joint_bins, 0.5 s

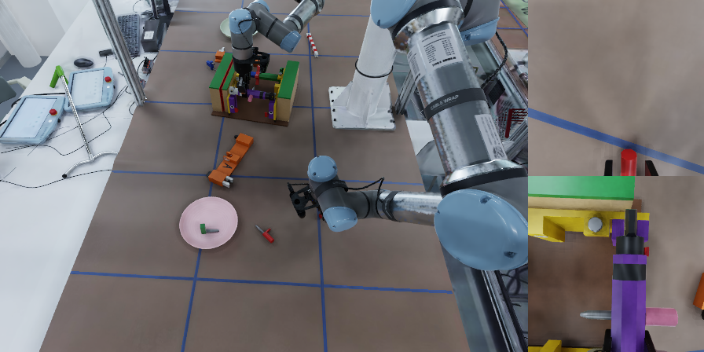R joints 33 -27 72 -96 114 -106, 498 61 134, -3 2 -100, 16 99 1, 31. L joints -28 -64 -107 -146 -119 -93, 198 556 33, -16 -12 -98, 37 -93 5, 34. Camera 377 1112 1026, 3 -58 -82, -100 -4 0

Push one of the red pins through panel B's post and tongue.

128 128 128 128 128 128 0 131 127 131 124 131 126 102
